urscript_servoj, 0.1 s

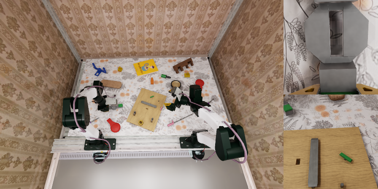R joints 8 64 26 1 -50 -31, 257 -140 146, 39 83 -39, 91 -42 2, 93. L joints 2 93 50 -48 10 84, 252 285 27, -2 -17 -98, -99 -14 4, 24. Camera -169 16 958, 49 2 -87, -1 -100 -3
servoj([0.1482, 1.1115, 0.4510, 0.0208, -0.8749, -0.5418]) # right
rq_move(0) # right
servoj([0.0266, 1.6232, 0.8759, -0.8333, 0.1773, 1.4574]) # left
rq_move(190) # left

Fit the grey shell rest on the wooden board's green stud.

servoj([-0.1265, 1.5955, 0.9833, -0.9066, 0.1719, 1.2483]) # left
rq_move(255) # left
